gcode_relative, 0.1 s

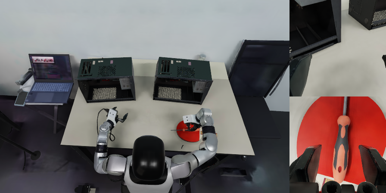R 292 -257 75, -4 23 -97, 99 11 -2, 42. L 357 182 115, 87 -44 -24, -46 -89 -4, 80. Camera -165 13 1047, 57 2 -82, 6 -100 1

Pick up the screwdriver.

T1 G91 G1 X0.2 Y0.8 Z-0.5 A-0.1 B0.1 C-0.2 S42.3
